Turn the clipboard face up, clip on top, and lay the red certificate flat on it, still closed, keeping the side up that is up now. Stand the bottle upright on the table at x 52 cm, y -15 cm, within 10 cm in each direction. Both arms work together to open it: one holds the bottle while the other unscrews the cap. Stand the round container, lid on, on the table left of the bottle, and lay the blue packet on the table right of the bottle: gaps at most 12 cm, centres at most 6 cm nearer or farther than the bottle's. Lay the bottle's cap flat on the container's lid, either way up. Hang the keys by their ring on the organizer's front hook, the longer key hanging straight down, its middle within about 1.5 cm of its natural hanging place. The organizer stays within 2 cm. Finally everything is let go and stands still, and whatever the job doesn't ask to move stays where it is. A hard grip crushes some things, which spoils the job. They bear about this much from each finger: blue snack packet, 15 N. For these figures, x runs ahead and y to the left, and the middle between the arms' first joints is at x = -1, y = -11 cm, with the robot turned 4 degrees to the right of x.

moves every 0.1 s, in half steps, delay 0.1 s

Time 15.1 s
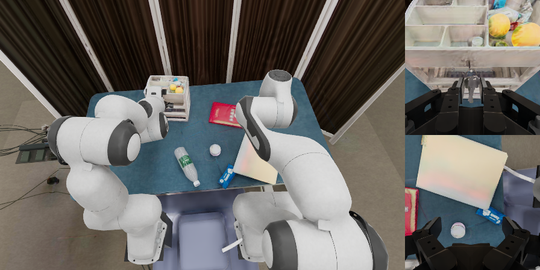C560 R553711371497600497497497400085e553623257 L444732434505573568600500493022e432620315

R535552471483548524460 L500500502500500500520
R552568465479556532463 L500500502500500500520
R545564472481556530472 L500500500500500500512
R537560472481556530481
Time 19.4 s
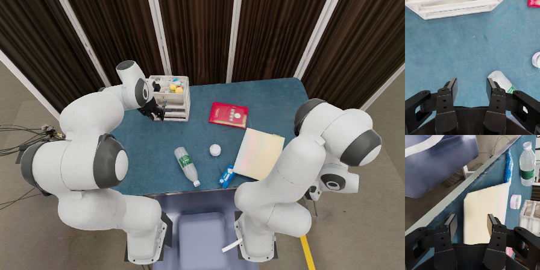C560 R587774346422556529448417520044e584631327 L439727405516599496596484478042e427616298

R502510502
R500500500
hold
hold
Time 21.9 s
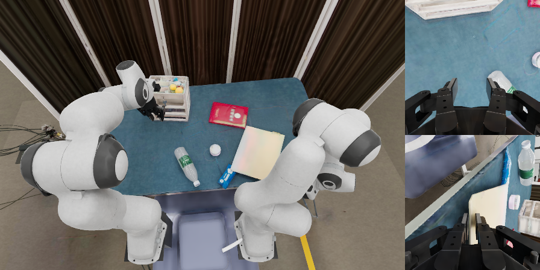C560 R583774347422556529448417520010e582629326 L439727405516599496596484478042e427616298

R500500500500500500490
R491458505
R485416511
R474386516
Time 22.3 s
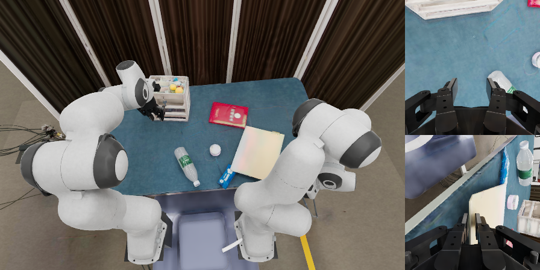C560 R582770348422555529448417520009e580627321 L439727405516599496596484478042e427616298

R471392511500502498492
R483408524495490485494
R497408548491476473494
R511412573489466465495
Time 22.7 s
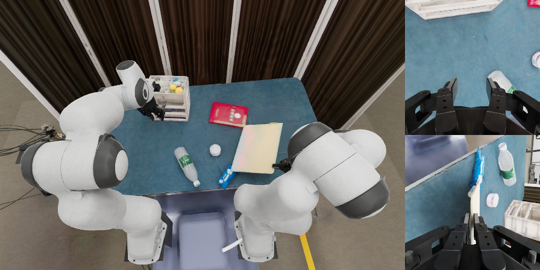C560 R578748352424560525442420518005e567617294 L439727405516599496596484478042e427616298

R514424576489462465496
R517446572493462467496
R515446574495460469496
R511458569499458472496
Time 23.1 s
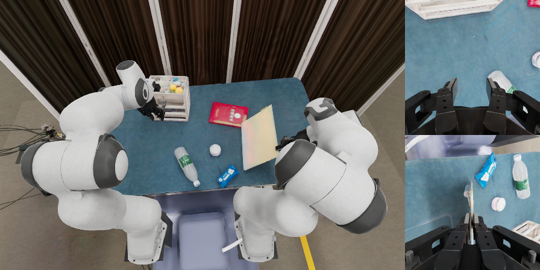C560 R581733368439579503421439501004e560616286 L439727405516599496596484478042e427616298

R512466565501456472496
R508472563505456472496
R506474559507456473496
R505478555509456475496
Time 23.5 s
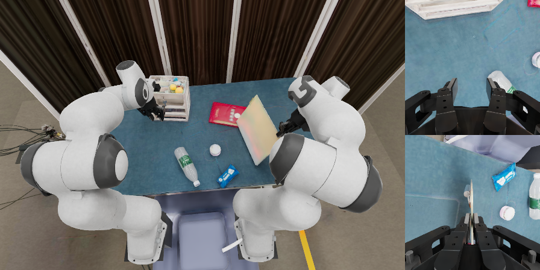C560 R583726383462592487414460468004e559616293 L439727405516599496596484478042e427616298

R505482551511456475496
R506484545512456477496
R506486541514456479496
R507488535516456482496
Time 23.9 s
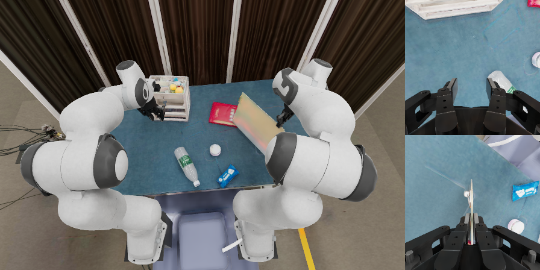C560 R584723393483598486425478437004e558616295 L439727405516599496596484478042e427616298

R511490533520456482496
R511494527522456484496
R514498522522456484496
R518500520522454486496
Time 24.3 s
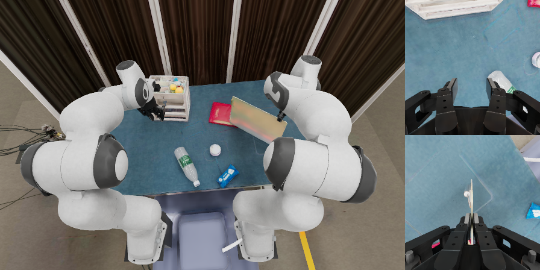C560 R586721398497600496446495416004e557615293 L439727405516599496596484478042e427616298

R522500520523454488496
R526504517525456492496
R532508517527456495496
R536510518526454497496
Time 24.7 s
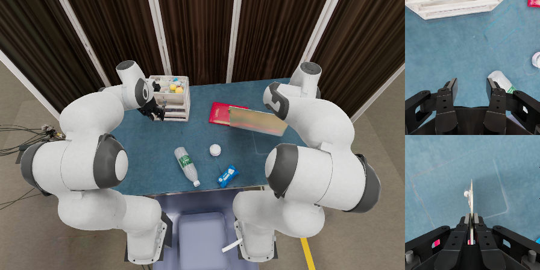C560 R592722403503599516482516403004e558615289 L439727405516599496596484478042e427616298

R538510520528454501496
R542512522528456503496
R546518523528456505496
R545520529525460507496
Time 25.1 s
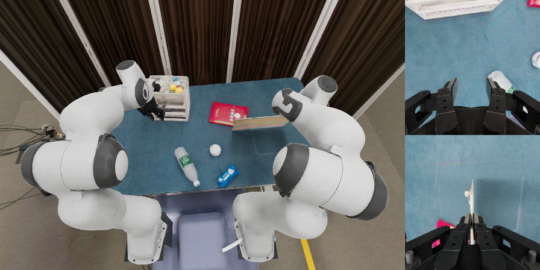C560 R600724406496595532511533406004e562616288 L439727405516599496596484478042e427616298

R534514524518474506496
R534512524518474506496
R520506518514478505496
R534516522515476510496
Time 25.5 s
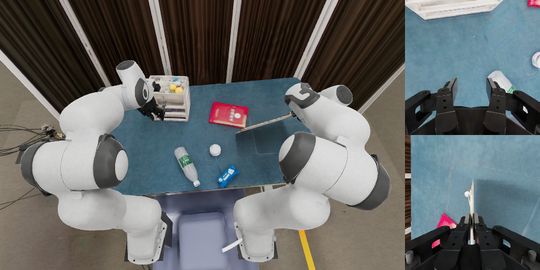C560 R607727410485589543529545416004e565616295 L439727405516599496596484478042e427616298

R530510521511480507496
R537516530517476510496
R526510523514480505496
R543524532521474512496
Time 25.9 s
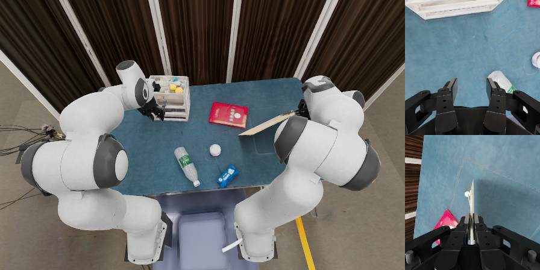C560 R614731414472583548541556428004e565620312 L439727405516599496596484478042e427616298

R554534544524464517496
R571556557530458525496
R574570560526458525496
R558572558525464529496
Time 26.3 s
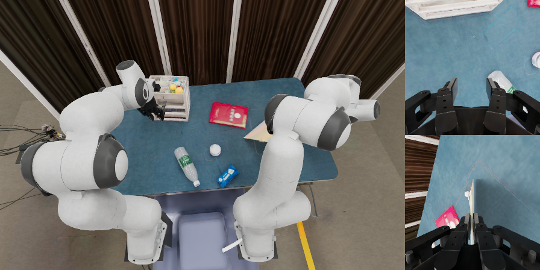C560 R626743422448569550549573452004e570635338 L439727405516599496596484478042e427616298

R559574554525468529496
R554584520514482518496
R545588492506494505496
R526578484
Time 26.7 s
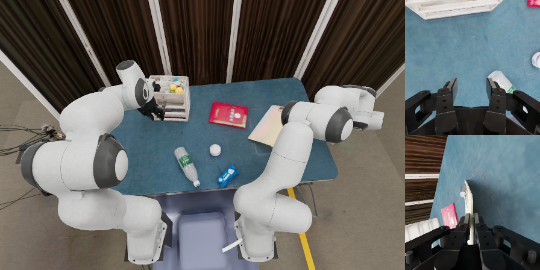C560 R635758427432555549544584467005e588657352 L439727405516599496596484478042e427616298

R517576492
R517578494
R515564495
R506526501
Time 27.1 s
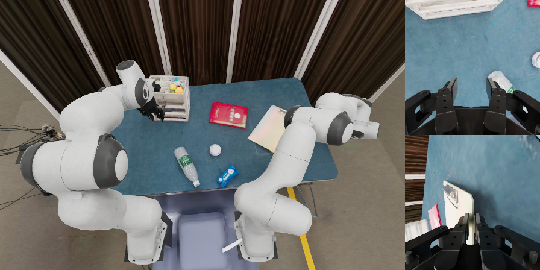C560 R639773424433555549544583467008e593666354 L439727405516599496596484478042e427616298

R504506504
R502500504
hold
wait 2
R502500502500500500528
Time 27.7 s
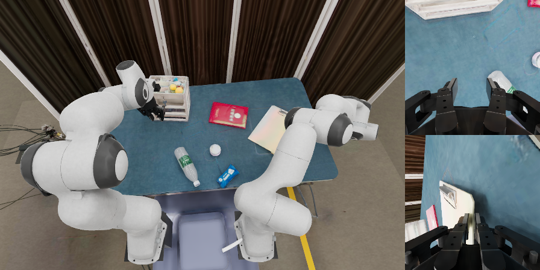C560 R639775424433555549545583467008e594668354 L439727405516599496596484478042e427616298

R502500500500500500528
R502500500500500500527
R498498500500500502518
R498498500500500502509
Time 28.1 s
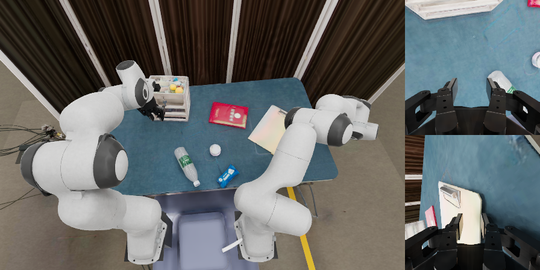C560 R639775424433555549545583467036e594668354 L439727405516599496596484478042e427616298

hold
hold
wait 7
R511500491
R522500484
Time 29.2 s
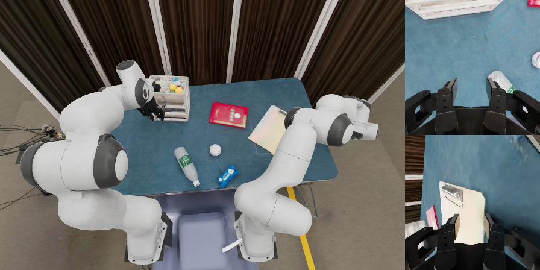C560 R640775424433556549545583467036e595667354 L439727405516599496596484478042e427616298

R528464479498500498500
R526426483
R470404515495494489500
R424416539492492481500
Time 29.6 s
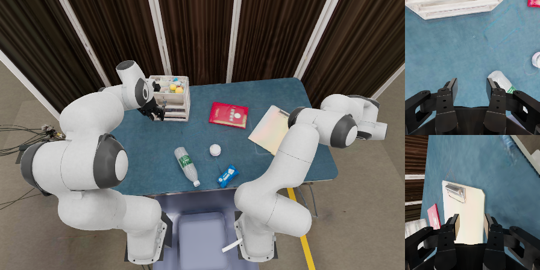C560 R644766421434557548547582467036e594663352 L439727405516599496596484478042e427616298

R380464558487490473500
R375488560487490473500
R384498555486490475500
R390494555488492475500
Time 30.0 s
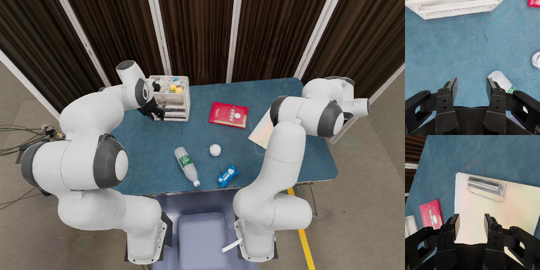C560 R622759432442572537563569465036e575648352 L439727405516599496596484478042e427616298

R386494557489492473500
R382496556489492473500
R386498557489490473500
R388496557488490475500
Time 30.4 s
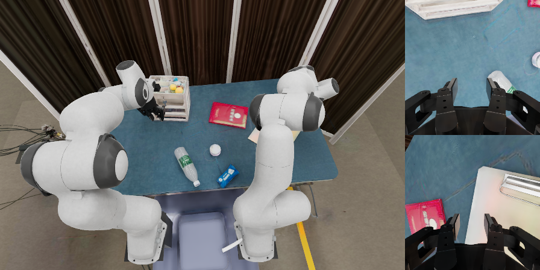C560 R598759444455586526578552466036e558643352 L439727405516599496596484478042e427616298

R388496559486492475500
R388496559486492475500
R387500561487492473500
R390500559487490473500
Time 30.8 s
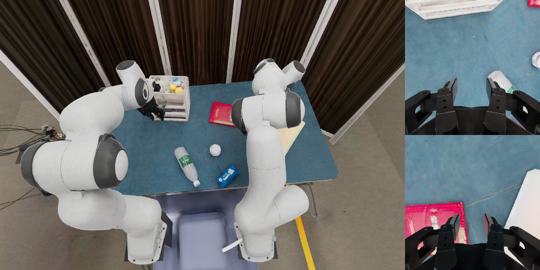C560 R574759456471595515589532469036e543645353 L439727405516599496596484478042e427616298

R396502558488492475500
R400502556488492477500
R417516546488494479500
R428526541490494481500
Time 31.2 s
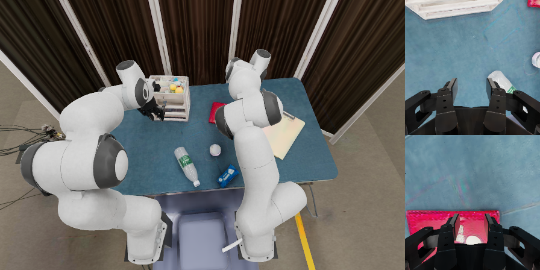C560 R549761468490599505596511474036e531654357 L439727405516599496596484478042e427616298

R451540529493496487500
R466546523495498491500
R478548516497498494500
R476550516497498494500
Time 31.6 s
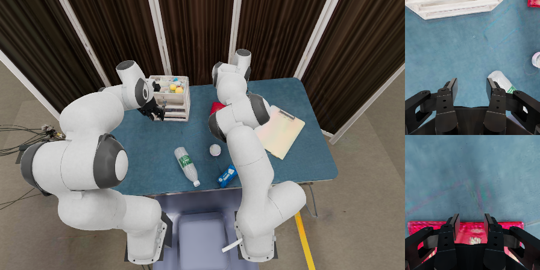C560 R542770472498600501597502477036e527664361 L439727405516599496596484478042e427616298

R483528510
R493506507
R502488502
R500490500
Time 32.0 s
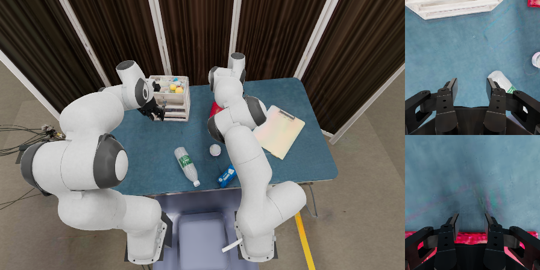C560 R539776474501600500598499478036e526670363 L439727405516599496596484478042e427616298

R496498498
hold
hold
hold
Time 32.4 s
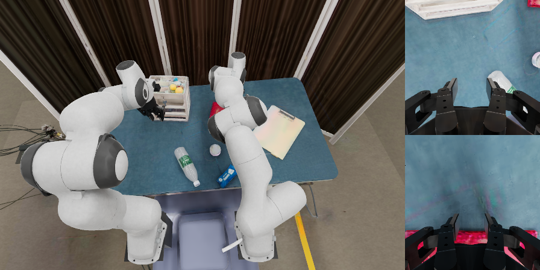C560 R539775474500600500598500478036e526669363 L439727405516599496596484478042e427616298

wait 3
R500504498
R500510496
R500512496
R500514498
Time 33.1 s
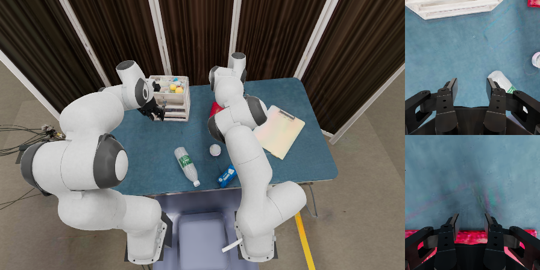C560 R539776473500600499597500477036e526669363 L439727405516599496596484478042e427616298

R500514498
R500514498
R500514498
R500514500500502500500
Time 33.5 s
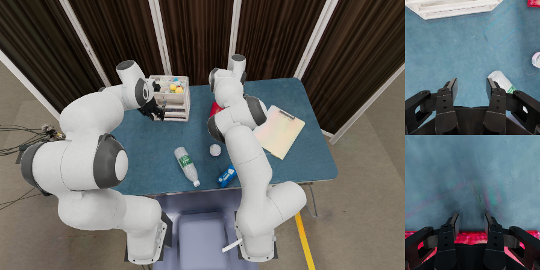C560 R540778472500600499597499477036e526670363 L439727405516599496596484478042e427616298

R500512502
R498510504
R500510504
R500500500
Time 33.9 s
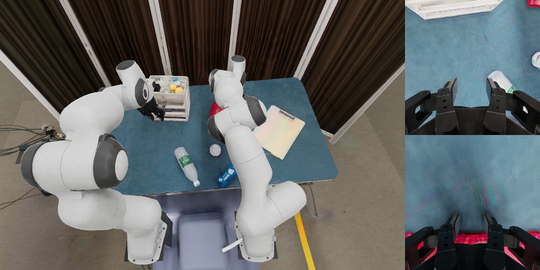C560 R540779472500600499597499476036e526669363 L439727405516599496596484478042e427616298

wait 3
R498500498
R497498494
R497498488
R495498485
R496500478
R493500471
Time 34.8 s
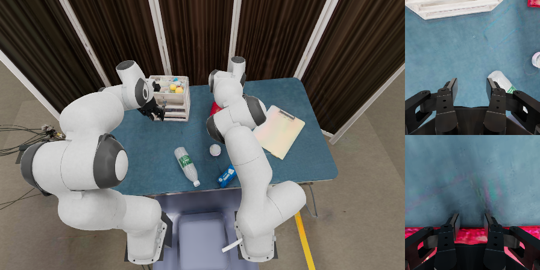C560 R539779469500600499597500476036e525667361 L439727405516599496596484478042e427616298

R490500455
R487500448
R488500442
R489500447
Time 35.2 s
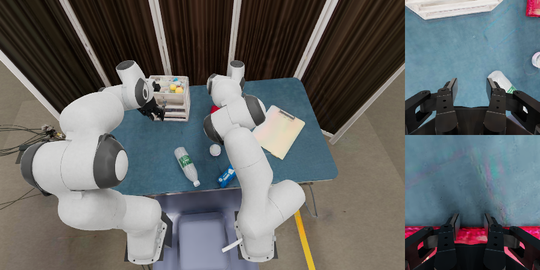C560 R537779461500600499597500476036e522661357 L439727405516599496596484478042e427616298

R493500465
R497500472
R497500474
R495500469
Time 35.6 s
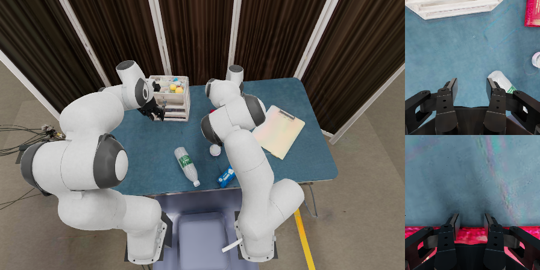C560 R535779454500600499597500476036e520656353 L439727405516599496596484478042e427616298

R495498473
R497500486
R501500488
R499500488
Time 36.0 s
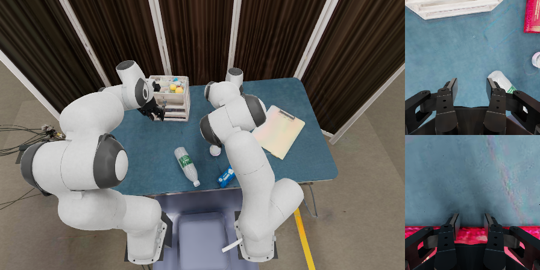C560 R534779449500600499597500476036e520652351 L439727405516599496596484478042e427616298

R498500484
R496500483
R498500484
R501500492
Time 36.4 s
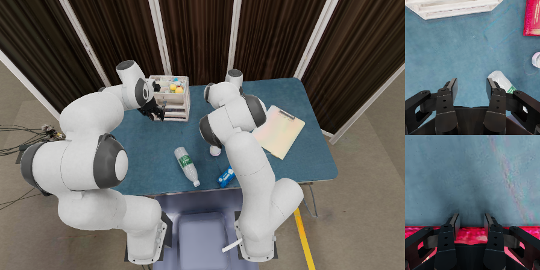C560 R533779447500600499597500477036e519651350 L439727405516599496596484478042e427616298

R502500496
hold
hold
R511474493500500502500 L549524517500502500528
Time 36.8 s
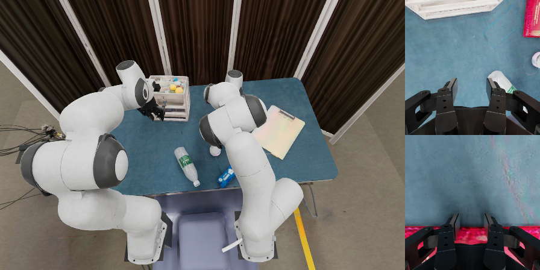C560 R533779446500600499597500477036e520649349 L439727405516599496596484478042e428616299

R519448488502500504500 L595546536500502500528
R541440450503500514500 L630566549500500500525
R557456415506500523500 L620562550502500500516
R567480398506500525500 L606552547502500500506
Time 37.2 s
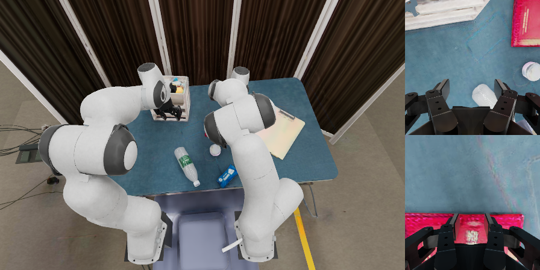C560 R540769437491600501597509476036e527640343 L461738412515599496596484476070e433619312

R559482411508500523500 L612552545
R541494434506500519500 L616558546
R536510445506502517500 L612558547
R526534458503502510500 L596554542
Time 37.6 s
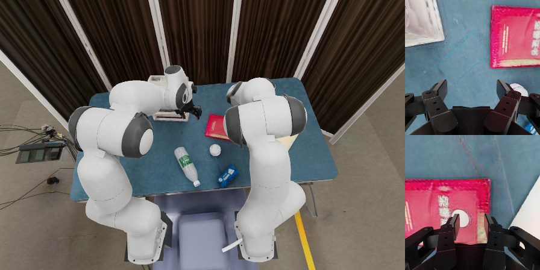C560 R552768421478597505594523476036e539630336 L485749421516599496596484476070e440626327

R517542474503500508500 L589556539
R505528492 L569560531
R500512500 L556560528
R497496506 L538556518500502500500
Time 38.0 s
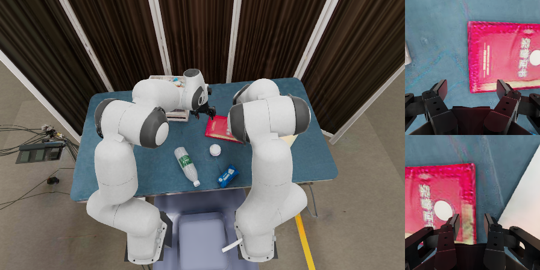C560 R554774417474596506594526476036e541631337 L499760426515599496596484476070e447635338

R498496504 L529554515
L523558512
L523558512
L515534508
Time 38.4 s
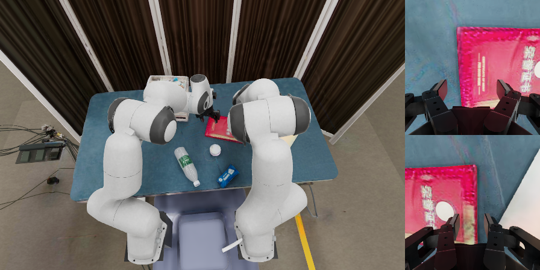C560 R554774417474596506594526477036e541631337 L505772429516599495596484475070e451642345

L506508505
L498492502
L496496500
L500504498
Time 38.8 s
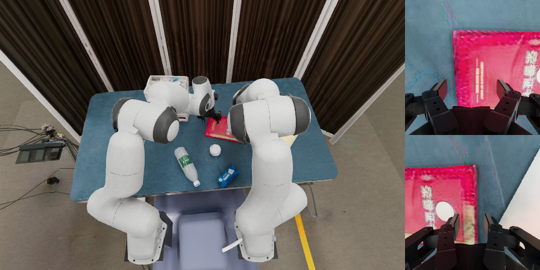C560 R554773417474596506594527477036e541631337 L506774430516599496596484475070e452645347

hold
hold
hold
hold
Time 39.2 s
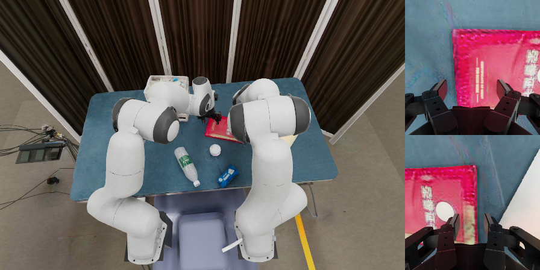C560 R554773418474596506593527476036e541631337 L506774429515599496596484475070e452645347

hold
R494508501 L504512498
R488516501 L507526495
R488522501 L506528497
R492520501 L504520498
R498514502
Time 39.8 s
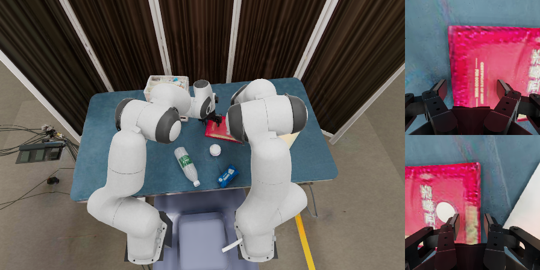C560 R551777417474596506593527476036e540632339 L507779429515599496596484475070e453647348

R500510502
R500506502
hold
hold
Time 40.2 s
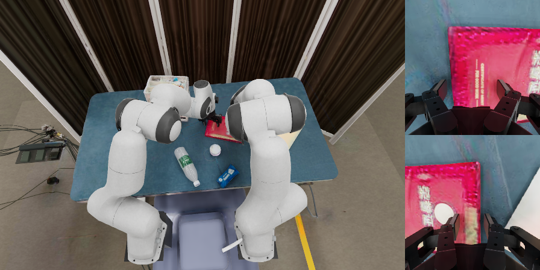C560 R551778418474596506593527476036e540633340 L507779429515599496596484475070e454647349

hold
R496504504502500500500 L504502498
R487504505 L510504497
R483504504 L513504495
R486506503 L512502497
R483506504 L508502499
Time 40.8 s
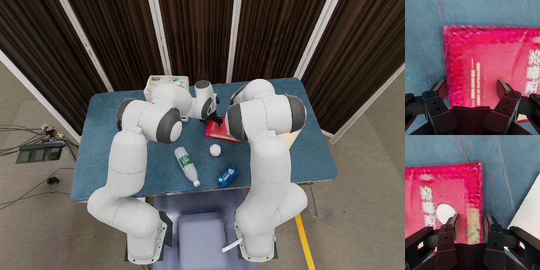C560 R550778418474596507593527476036e540633340 L509779428515599496596484475070e454647348

R486506503 L510502499
R483506504 L514502497
R484506502 L516502498
R486488503 L516484498
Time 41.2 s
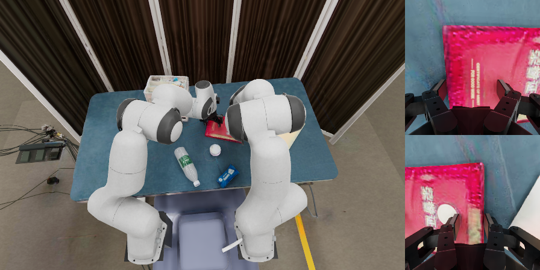C560 R550778418474596507593527476036e540632339 L509779428515599496596485476070e454647348

R486472503 L516468498
R488454503 L519452494
R486446501 L519450490
R502456496 L538462486
